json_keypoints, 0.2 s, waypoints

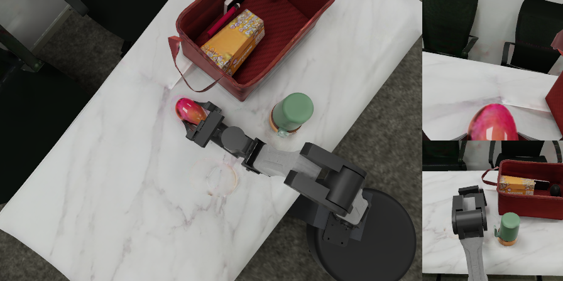R 502 -131 28, 94 -30 -18, -27 -95 18, 57. Camera 391 17 944, 3 -10 -99, -95 -31 0
{"arm": {"points": [389.2, -94.8, 49.7, 512.1, -94.2, 21.5, 491.2, -167.5, 35.2]}}

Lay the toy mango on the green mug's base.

{"arm": {"points": [376.7, -88.1, 69.8, 494.1, -106.9, 45.0, 484.1, -141.8, 51.7]}}
